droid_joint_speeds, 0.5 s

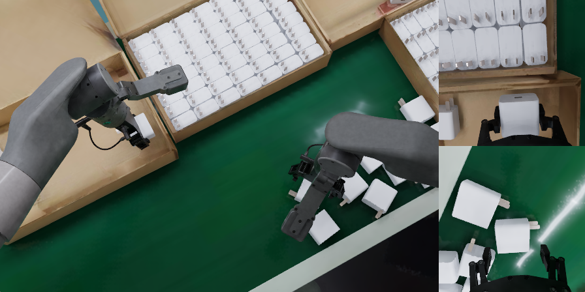R joints 84 52 -109 -110 -8 6 68, 337 -178 54, -1 2 -100, 59 81 1, 70. L joints -75 34 90 -72 -26 49 -54, 503 152 58, 7 -19 -98, -94 -33 -1, 50. Camera 124 46 1097, 29 -5 -96, -16 -99 0

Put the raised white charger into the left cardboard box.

[-0.01, -0.09, -0.17, 0.10, 0.00, 0.01, -0.17, 0.00, 0.11, -0.05, 0.00, 0.10, 0.01, -0.08, 0.08, 0.88]
